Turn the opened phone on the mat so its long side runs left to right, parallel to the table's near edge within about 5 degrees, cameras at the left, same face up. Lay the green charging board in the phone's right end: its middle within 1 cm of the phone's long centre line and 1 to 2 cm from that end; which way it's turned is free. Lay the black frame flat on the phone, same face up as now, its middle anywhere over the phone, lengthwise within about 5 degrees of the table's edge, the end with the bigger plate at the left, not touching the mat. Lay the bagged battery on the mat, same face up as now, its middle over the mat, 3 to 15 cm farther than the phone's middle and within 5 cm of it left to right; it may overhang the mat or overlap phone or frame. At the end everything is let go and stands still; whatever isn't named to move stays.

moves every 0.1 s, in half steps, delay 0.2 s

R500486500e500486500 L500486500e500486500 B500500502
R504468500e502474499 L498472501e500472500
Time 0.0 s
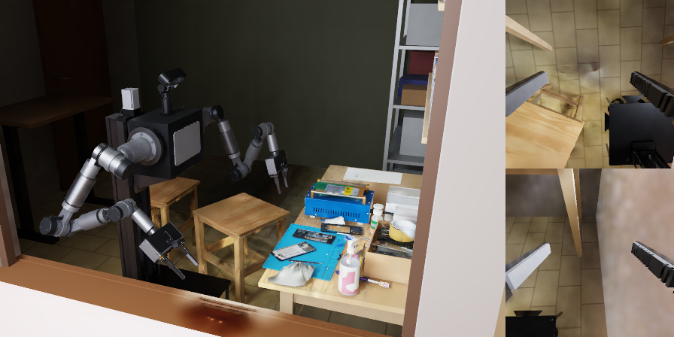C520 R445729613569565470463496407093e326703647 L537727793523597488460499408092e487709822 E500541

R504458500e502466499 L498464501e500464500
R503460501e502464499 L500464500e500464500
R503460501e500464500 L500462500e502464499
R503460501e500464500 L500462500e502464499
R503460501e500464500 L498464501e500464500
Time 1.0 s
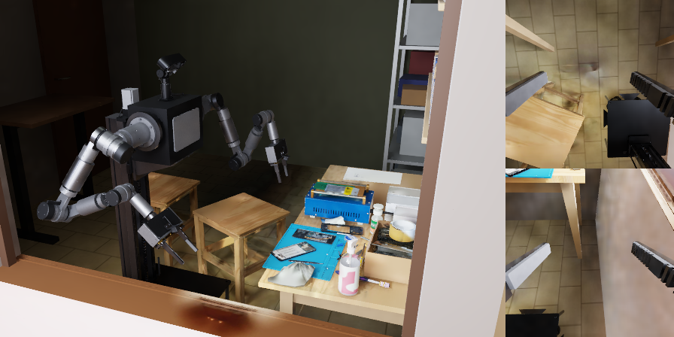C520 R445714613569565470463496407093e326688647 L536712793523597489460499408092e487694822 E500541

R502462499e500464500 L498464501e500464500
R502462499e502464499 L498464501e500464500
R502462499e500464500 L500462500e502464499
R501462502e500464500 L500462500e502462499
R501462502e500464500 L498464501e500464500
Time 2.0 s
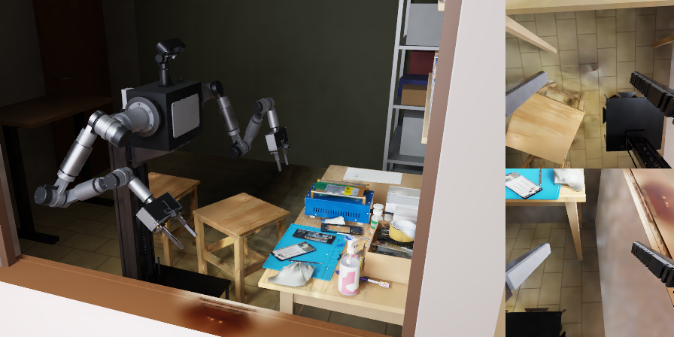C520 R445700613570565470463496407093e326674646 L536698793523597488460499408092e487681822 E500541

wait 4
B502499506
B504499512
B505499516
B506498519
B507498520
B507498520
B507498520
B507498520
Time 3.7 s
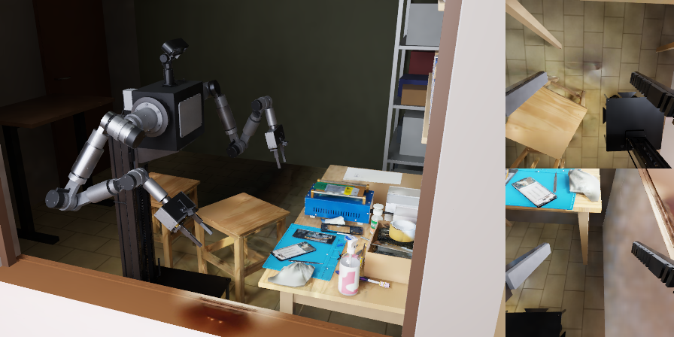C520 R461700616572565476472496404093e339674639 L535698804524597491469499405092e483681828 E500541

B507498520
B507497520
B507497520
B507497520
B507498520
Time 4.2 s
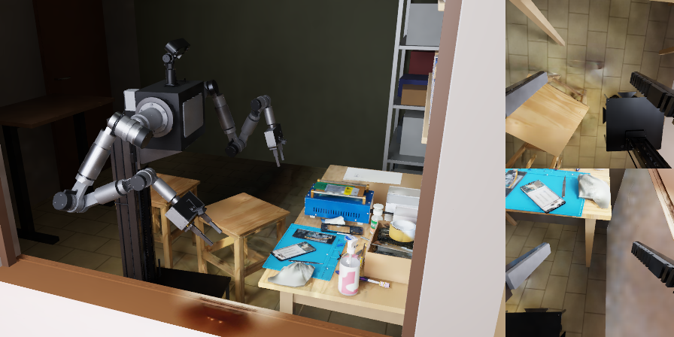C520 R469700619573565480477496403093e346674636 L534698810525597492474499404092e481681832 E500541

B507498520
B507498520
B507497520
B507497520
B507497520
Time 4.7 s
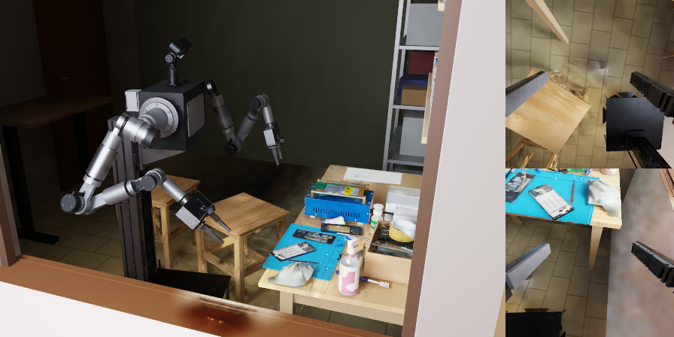C520 R477700622574565484482496402093e354674632 L532698816525597493479499402092e478681835 E500541

B507498520
B507498520
B507498520
B507498520
B507498520
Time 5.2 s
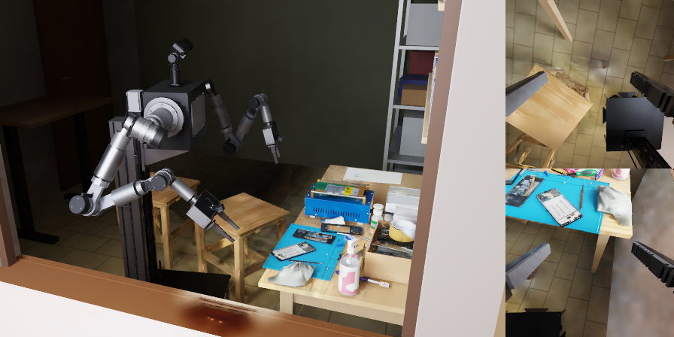C520 R486700625575565487487496401093e361674629 L530698822525597494484499401092e476681838 E500541

B507498520
B507498520
B507498520
B507498520
B507498520
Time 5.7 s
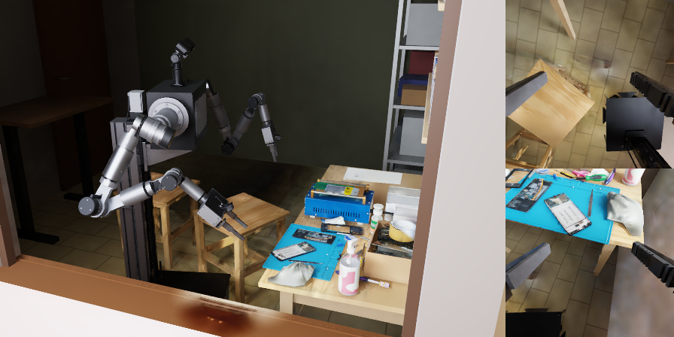C520 R493700629575565491492496400093e369674626 L528698828526597496489499401092e473681841 E500541

B507498520
B507498520
B507498520
B507498520
B507499520
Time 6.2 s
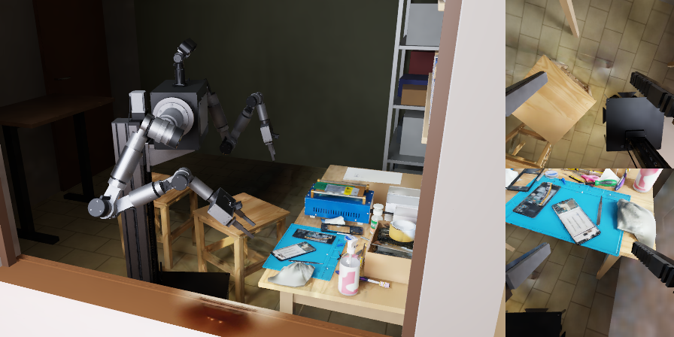C520 R501700633576565495497496400093e377674624 L526698833526597497494499400092e470681843 E500541

B507499520
B507499521
B507499520
B507499520
B507499520
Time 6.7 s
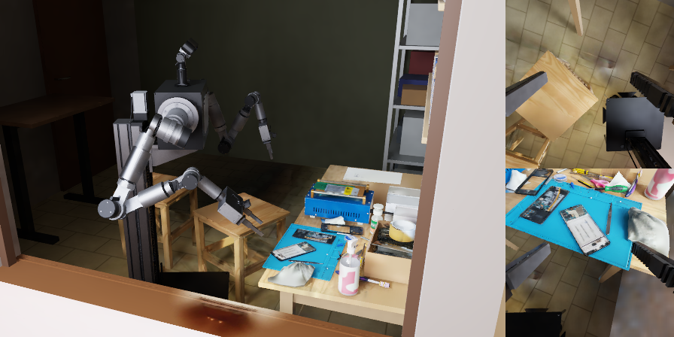C520 R509700637576565499502496400093e385674622 L523698838526597498499499400092e466681846 E500541

B507499520
B508499520
B508499520
B508499520
B507499520
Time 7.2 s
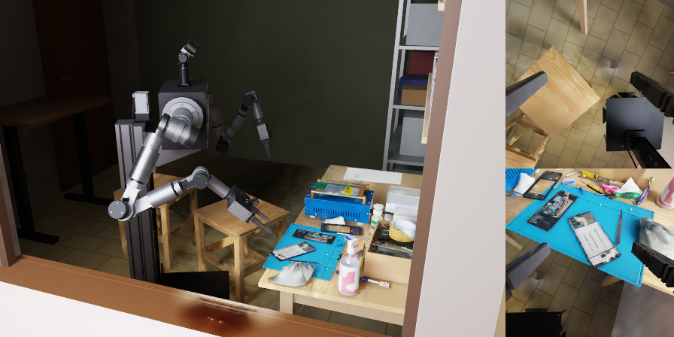C520 R516700642576565503507496400093e393674621 L520698844526597500504499400092e463681848 E500541

B507499520
B507499520
B508499520
B508499520
B508499521
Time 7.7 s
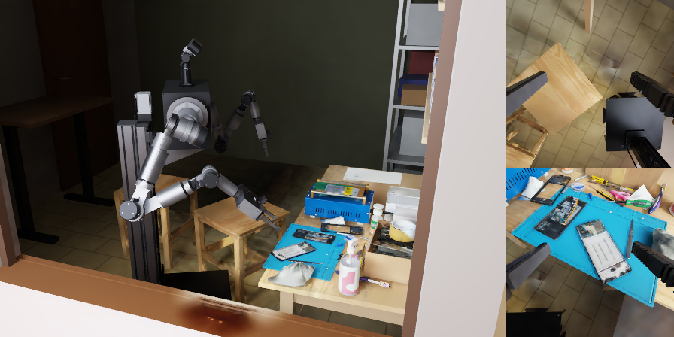C520 R523700647576565507512496401093e402674619 L516698849526597501509499400092e460681850 E500541

B507499521
B507500520
B507500520
B508499520
B508499520
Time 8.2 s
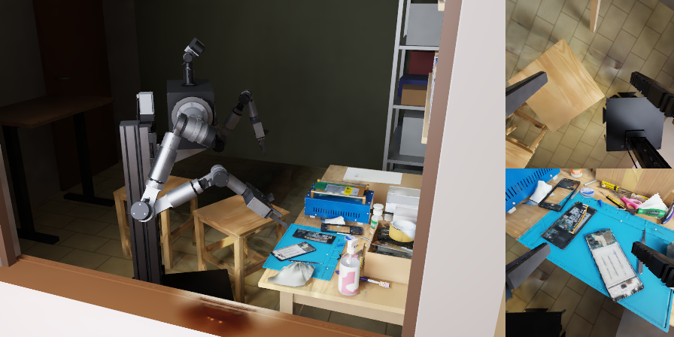C520 R530700653575565511517496402093e410674619 L513698854526597502514499401092e456681852 E500541

B508499520
B508499520
B507499520
B507499520
B507499520
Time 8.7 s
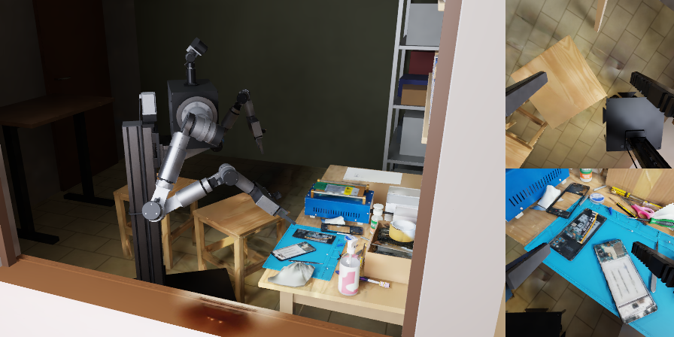C520 R536700659575565514522496403093e419674619 L509698859526597504519499402092e452681854 E500541

B508499520
B508499520
B508499520
B507499520
B507499520
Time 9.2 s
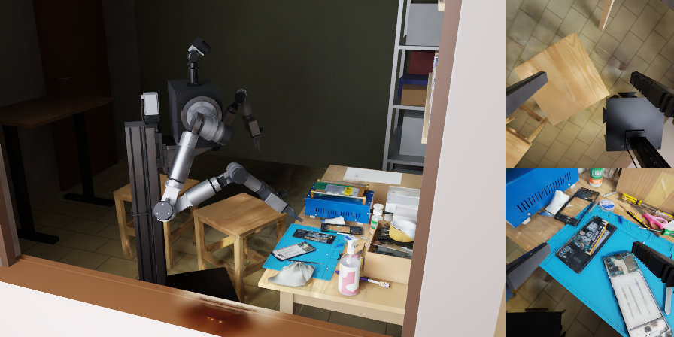C520 R542700665574565518527496404093e427674619 L505698863525597505524499403092e449681856 E500541

B507499520
B508499520
B506499515
B504499509
hold
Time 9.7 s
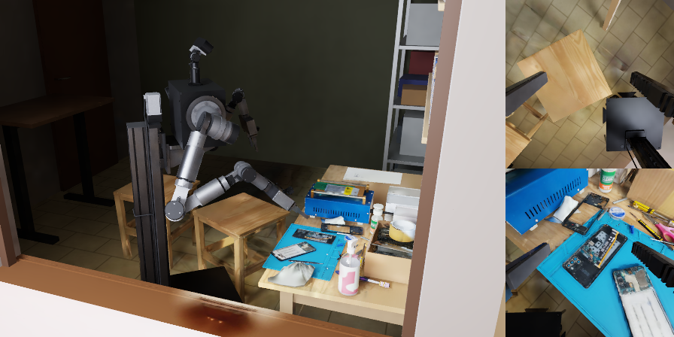C520 R548700671573565522532496405093e434674620 L501698868525597506529499404092e445681857 E500541

hold
hold
hold
E275535
E275535
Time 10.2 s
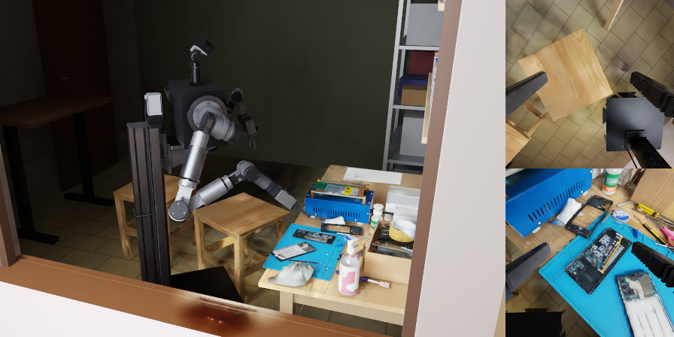C520 R549700673572565523533496406093e437674620 L499698869525597507530499405092e444681858 E496542

E317514
E387501
E459500
E494500
hold
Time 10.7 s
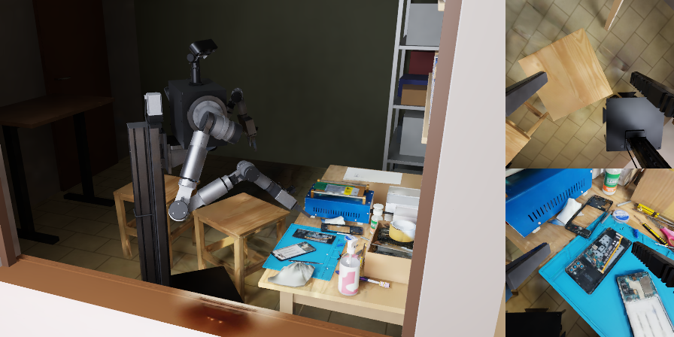C520 R549700673572565523533496406093e437674620 L499698869525597507530499405092e444681858 E456548

hold
R497500493497498504500
R496502486497498508500
R493504470494494516500
R488508457491492522500
R485510441486488531500
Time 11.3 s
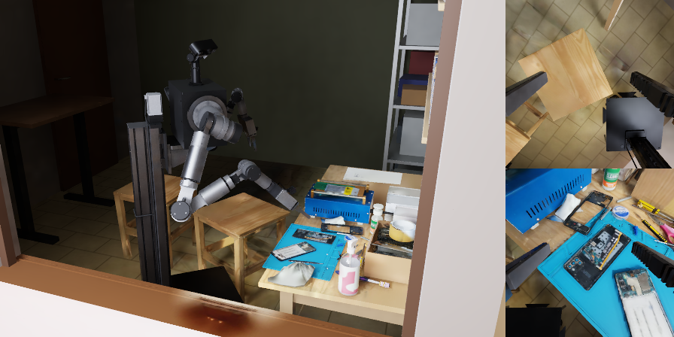C520 R548700671569569523535497406093e442674617 L499698869525597507530499405092e444681858 E455548

R483510431483486539500
R484508424481486540500
R483510422481486540500
R484516428483488539500
R483522435486490535500
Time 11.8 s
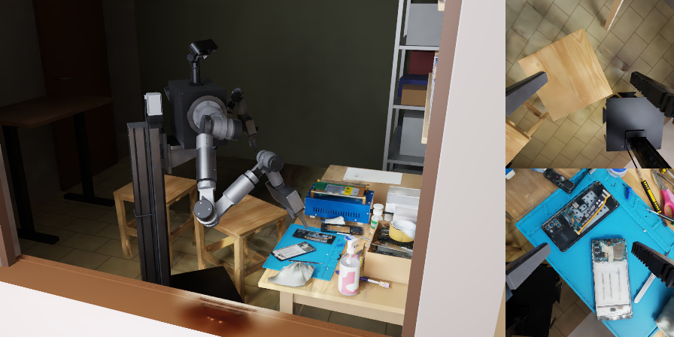C520 R543704654540590519546498411093e466671603 L500698869525597507530499405092e444681858 E455548

R485526450486494527500
R489530463488496521500
R494524478493498512500
R497518488496500506500
R497508495
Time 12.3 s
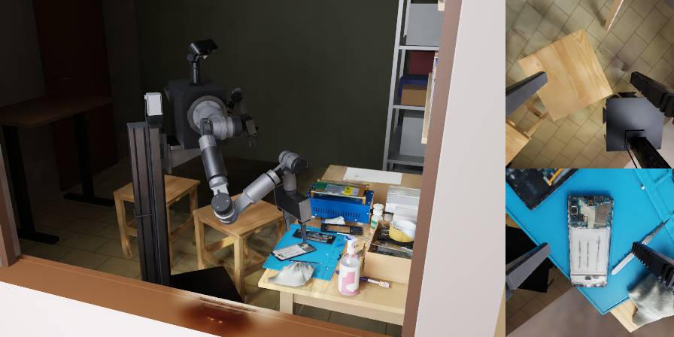C520 R540711641514599509552501415093e479665597 L500698869525597507530499405092e444681858 E455548

hold
hold
hold
R498510501496500506500
R496520502494502510500
R495532504492504515500
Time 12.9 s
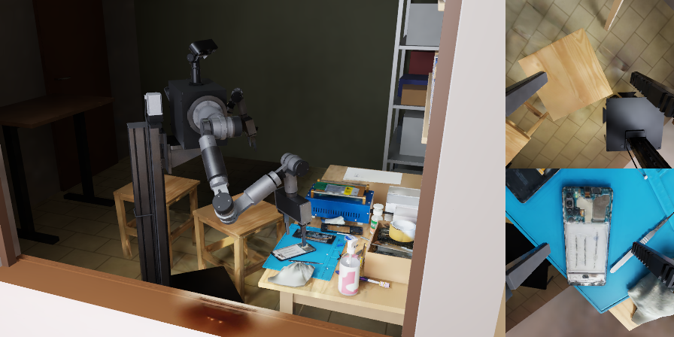C520 R539713640511599508553501415093e480665597 L500698869525597507530499405092e444681858 E455548

R492542506489504519500
R495536504492502511500
R501528502
R500522500
R498518501
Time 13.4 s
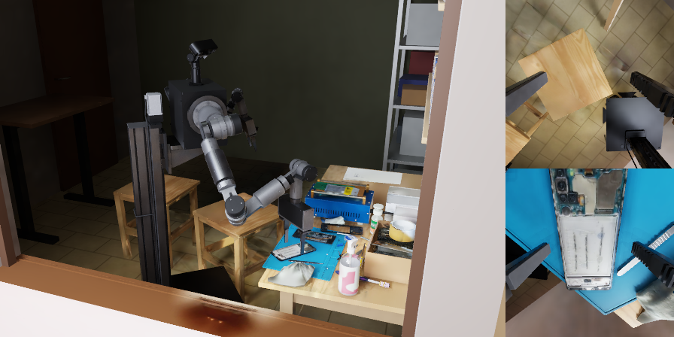C520 R538722640500600500551500414093e486669601 L500698869525597507530499405092e444681858 E455548

R500510500501500502470
R500502500501500502470
R500500500500500500479
R500500500500500500490
R500498500500500500490
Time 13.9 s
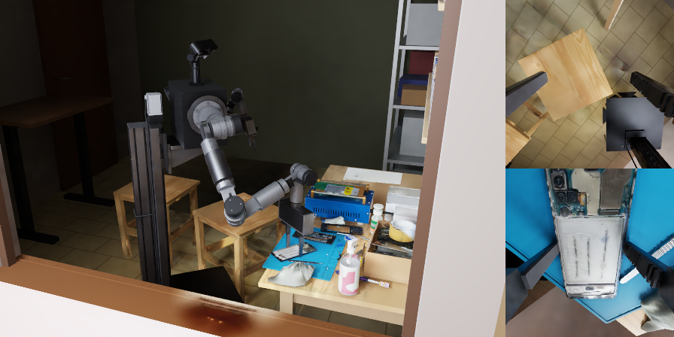C520 R537725640499600500551500414074e485669602 L499698869525597507530499405092e444681858 E455548

R500498500500500500490
hold
R500484500
R501470502500498500490
R496476506500484500490
R494486510500472500490
R488494517499456498490
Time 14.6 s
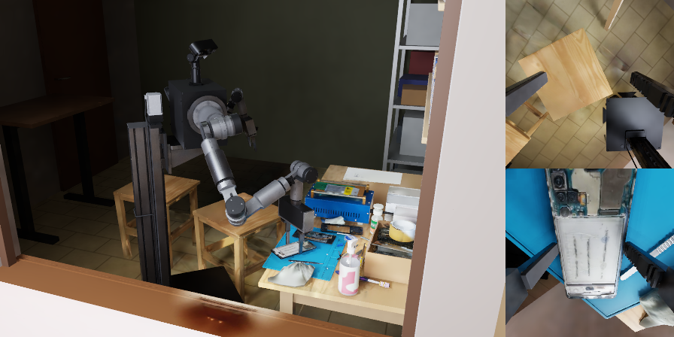C520 R537722641499600500553501415073e487669602 L499698869525597507530499405092e444681858 E455548

R484498523499444498490
R483498521500442500490
R485498520500444500490
R488498517500456500490
R491500513500468500490
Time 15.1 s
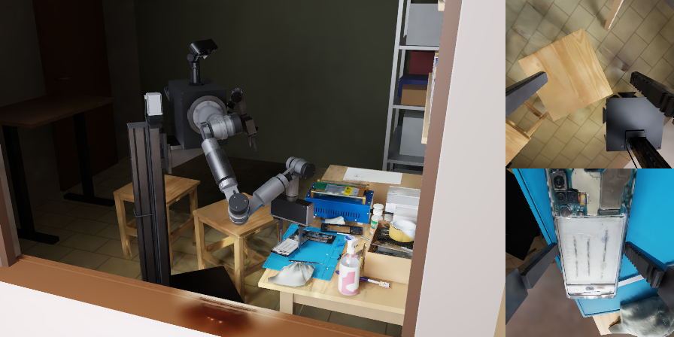C520 R534721646499600500585500447073e488667600 L499698869525597507530499405092e444681858 E455548

R494510507500480500490
R497518504500490500490
R498518501
R500514500
R500508500500500500516
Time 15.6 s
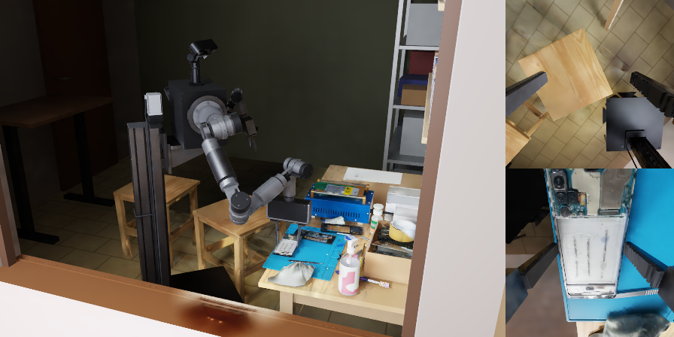C520 R532723648500600500594500467073e489666599 L499698869525597507530499405092e444681858 E455548

R500502500500500500516
R500500500500500500510
hold
hold
hold
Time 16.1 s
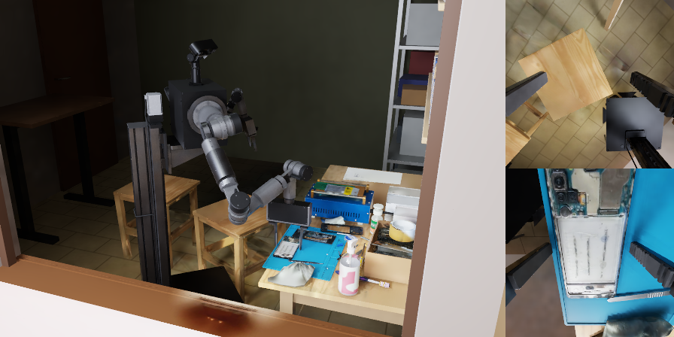C520 R533725648500600499594500467088e489666599 L499698869525597507530499405092e444681858 E455548

R500482500
R500464500
R510448511
R522438523500504500500
R548452550500508500483
R569470571502510499483
R579478582502512499478
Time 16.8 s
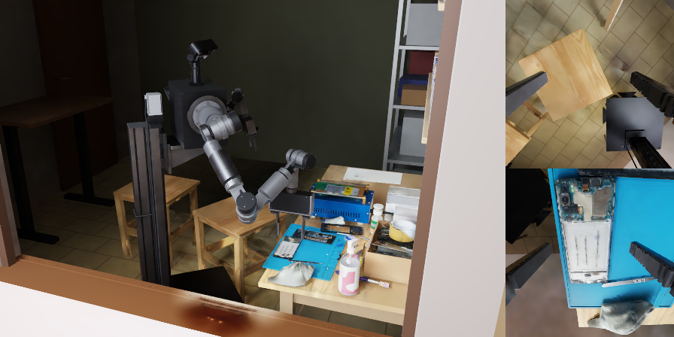C520 R535714651499600499594500465085e497667604 L500698868525597507530499405092e444680858 E455548

R577482583500512500484
R564494569502510499484
R550506554502508499489
R528518531500504500494
R511524515
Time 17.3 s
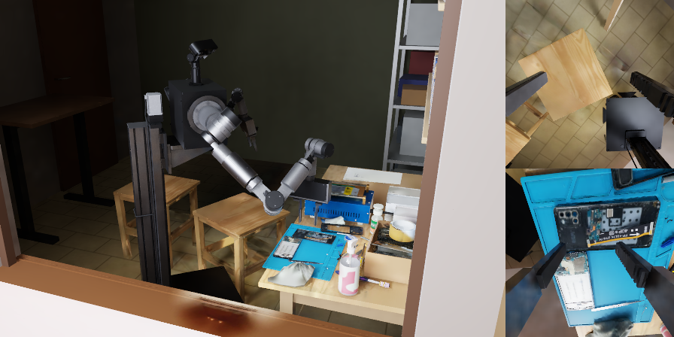C520 R554711670499600500590501456055e517671625 L500698869525597507530499405092e444680858 E455548

R502514504
hold
hold
hold
R500512500500502500490
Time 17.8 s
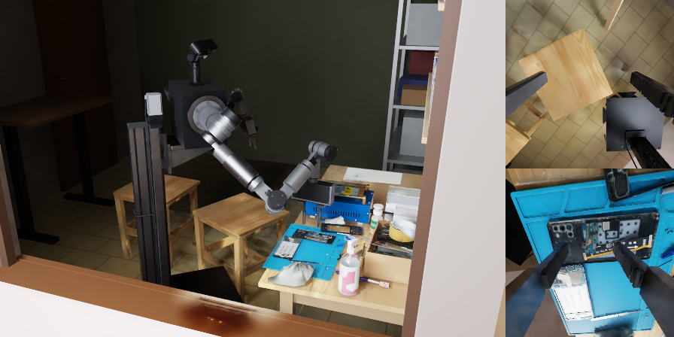C520 R556714673499600500589501455051e518672628 L499698869525597507530499405092e444680858 E455548

R497522499500502500490
R495532498500502500485
R495538498500502500488
R497530499501500502494
R499520498
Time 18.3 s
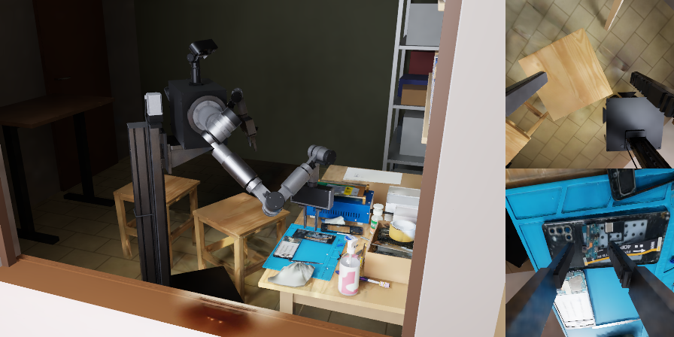C520 R556719673500600500589500454036e516674627 L499698869525597507530499405092e444680858 E455548

R500514500
R498512501
R500506500500500500479
R500502500500500500480
R500500500500500500489
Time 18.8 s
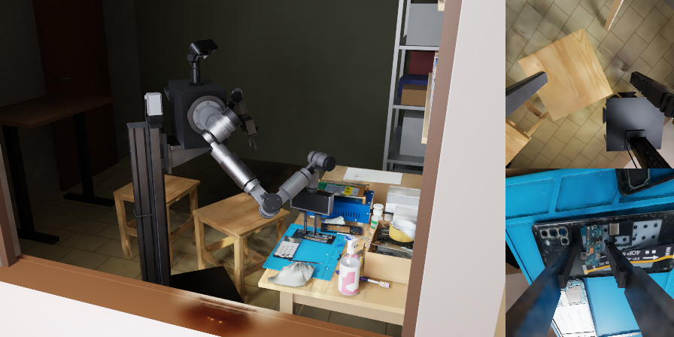C520 R556724673499600501589501454028e513675627 L499698869525597507530499405092e444680858 E455548

R500500500500500500491
R500500500498500501491
R500500500500500500491
R500482500
R499466498
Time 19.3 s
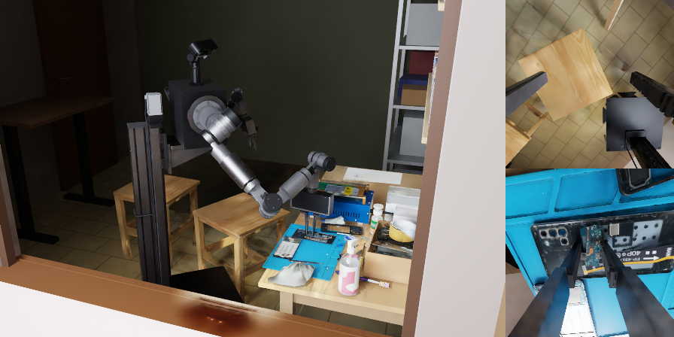C520 R556724673499600500589501454022e513675627 L499698869525597507530499405092e444680858 E455548

R494458492498508501490
R489454485498516501490
R478470468499532498490
R470488455501546497490
R460498444500552500490
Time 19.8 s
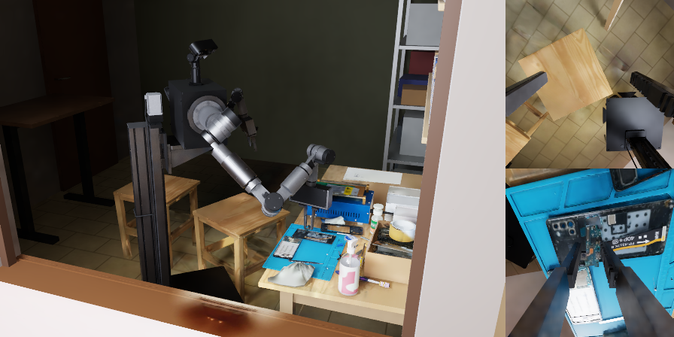C520 R554716671499600501584501446022e514674627 L499698869525597507530499405092e444680858 E455548

R456498439498558501490
R455498437498560501490
R456496439500560500490
R455496437500560500490
R455498437501558502490
